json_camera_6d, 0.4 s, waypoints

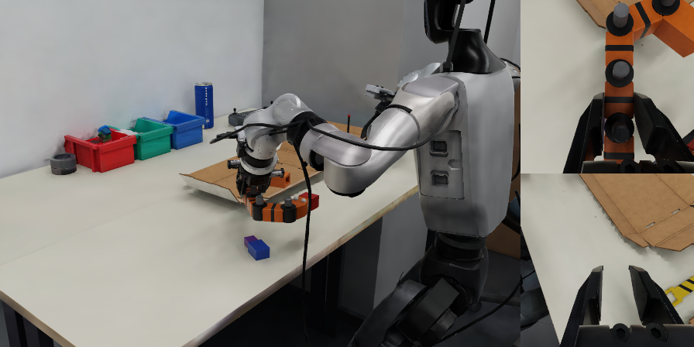R 262 -90 1318, -68 73 -4, -38 -31 87, 29. L -17 35 1011, -11 58 81, 97 -10 20, 28. Camera 478, 0 -94 -35
{"right": {"position": [0.262, -0.090, 1.318], "rotation": [-0.626, -0.606, -0.491, -0.384, -0.308, 0.870], "gripper": 0.029}, "left": {"position": [-0.017, 0.035, 1.011], "rotation": [-0.196, -0.808, 0.556, 0.974, -0.096, 0.205], "gripper": 0.028}}

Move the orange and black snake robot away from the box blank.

{"right": {"position": [0.262, -0.090, 1.318], "rotation": [-0.626, -0.606, -0.491, -0.384, -0.309, 0.870], "gripper": 0.030}, "left": {"position": [-0.110, 0.060, 0.965], "rotation": [-0.531, -0.754, 0.386, 0.765, -0.231, 0.601], "gripper": 0.000}}
